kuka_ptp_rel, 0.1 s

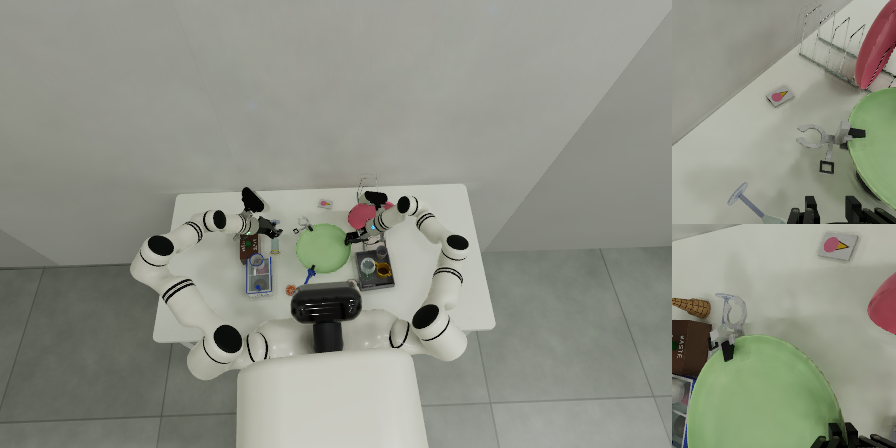R joints 54 87 46 45 -67 59 -3, 421 -95 114, 7 56 -82, 15 -82 -55, 5. L joints -72 -60 -5 -74 35 -26 48, 462 154 192, 32 -43 -84, -80 -61 1, 28. Camera -187 -10 1438, 46 -3 -89, -9 -100 -1

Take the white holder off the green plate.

R: GRIP(0.0)
L: PTP_REL {A1 0.48, A2 -1.30, A3 -3.48, A4 2.52, A5 -0.27, A6 -3.70, A7 4.93}
L: GRIP(28.0)
